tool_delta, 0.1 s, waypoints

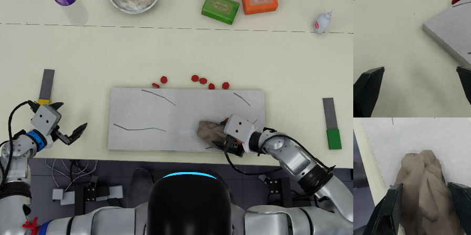R 112 872 135, -71 64 29, 42 6 90, 50. L -268 853 178, 52 56 64, 77 0 -64, 80. Camera 921, 0 98 20, 100 0 0

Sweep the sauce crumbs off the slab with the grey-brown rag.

R495479481501503492460 L500500501499500500501
